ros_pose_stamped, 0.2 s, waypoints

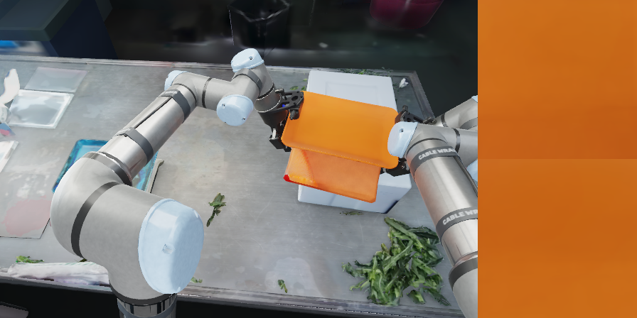R 482 -418 235, 12 42 -90, 96 -29 -1, 53. L 559 -156 234, -14 -44 -89, -96 28 2, 52. Camera 2 -32 956, 56 4 -83, 3 -100 -3
right_pose: {position: {x: 0.4820, y: -0.4179, z: 0.2346}, orientation: {x: -0.783, y: -0.581, z: -0.174, w: 0.136}}
right_gripper: {position: 0.0527}
left_pose: {position: {x: 0.5592, y: -0.1562, z: 0.2335}, orientation: {x: 0.585, y: -0.776, z: 0.136, w: 0.195}}
left_gripper: {position: 0.0523}

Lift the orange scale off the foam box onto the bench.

right_pose: {position: {x: 0.4724, y: -0.3994, z: 0.2394}, orientation: {x: -0.780, y: -0.583, z: -0.181, w: 0.137}}
right_gripper: {position: 0.0528}
left_pose: {position: {x: 0.5447, y: -0.1456, z: 0.2404}, orientation: {x: 0.581, y: -0.777, z: 0.144, w: 0.197}}
left_gripper: {position: 0.0524}
